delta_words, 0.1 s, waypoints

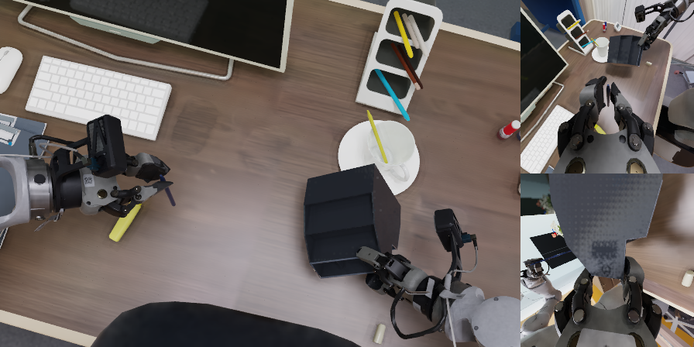R 177 861 96, -59 65 49, 51 76 -40, 49. L -137 707 192, 88 43 20, 22 0 -97, 6. Camera 1034, 0 96 27, 100 0 0

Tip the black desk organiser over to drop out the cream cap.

R left 63 up 40 away 32 tipnear 26 cw 11 tipleft 9 close 43 L left 1 near 1 cw 1 close 6
